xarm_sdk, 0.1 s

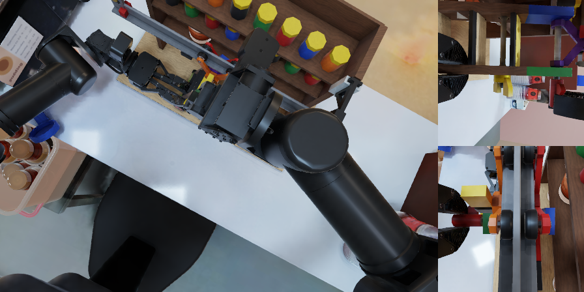R 417 3 253, 5 27 -96, -1 -96 -27, 17. L 461 51 115, -1 -99 -16, -100 1 0, 12. Camera 303 -47 840, 12 -4 -99, 47 -88 9
right.set_servo_cartesian([416.9, 3.1, 253.0, -164.3, -2.4, -1.2])
right.set_gripper_position(138)
left.set_servo_cartesian([460.5, 51.0, 114.8, -179.8, -80.7, -91.0])
left.set_gripper_position(98)

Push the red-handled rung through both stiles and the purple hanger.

right.set_servo_cartesian([422.2, 2.1, 252.1, -162.6, -2.2, -1.4])
right.set_gripper_position(0)
left.set_servo_cartesian([459.6, 50.8, 114.5, -180.7, -80.6, -90.2])
left.set_gripper_position(0)
